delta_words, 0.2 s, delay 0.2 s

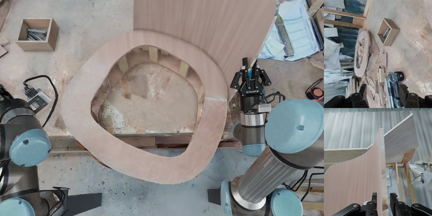R 308 610 395, -9 -42 90, 99 0 11, 26. L -457 604 261, -63 49 61, 35 87 -34, 59. Camera 999, 2 94 35, 100 -2 0

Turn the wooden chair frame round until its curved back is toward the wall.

R right 1 away 1 tipaway 0 close 11 L right 0 tipaway 0 open 1
